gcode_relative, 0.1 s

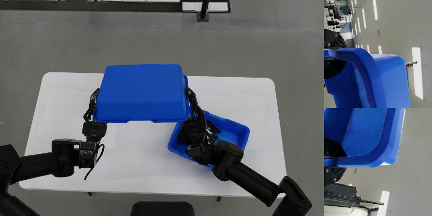R 528 -75 426, 75 31 58, 12 -93 35, 14. L 528 221 401, 90 -14 41, -7 -98 -16, 14. Camera 44 -16 1341, 41 2 -91, 3 -100 0

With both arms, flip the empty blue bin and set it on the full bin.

T1 G91 G1 X-0.5 Y-1.4 Z-1.6 A0.3 B0.3 C-0.6 S11.9
T2 G91 G1 X0.0 Y-0.8 Z1.1 A0.3 B-1.7 C0.0 S0.0
